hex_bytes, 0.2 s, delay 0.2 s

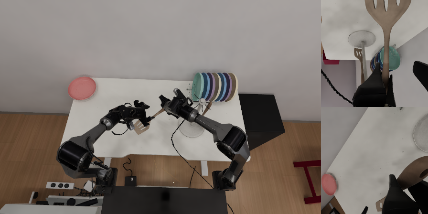R 53 872 449, -13 89 43, 65 41 -65, 23. L -40 875 413, 58 73 37, -42 -12 90, 59. Camera 1141, 2 89 46, 100 -2 0

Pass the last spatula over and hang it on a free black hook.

8168C47887F587471EFFF8037FF8038057FB7F0677
